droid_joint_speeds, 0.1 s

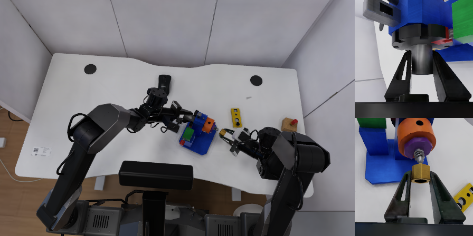R joints 1 120 -16 -72 47 -42, 336 -203 94, 52 74 -43, 85 -50 17, 24. L joints -35 136 -75 -29 -33 82, 395 -59 93, 22 -85 -49, -65 25 -72, 26. Camera 40 -35 947, 37 2 -93, 9 -100 1

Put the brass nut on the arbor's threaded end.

[-0.01, 0.00, -0.01, 0.00, 0.01, 0.00, 0.86, 0.00, 0.00, 0.00, 0.00, 0.00, 0.00, 0.85]
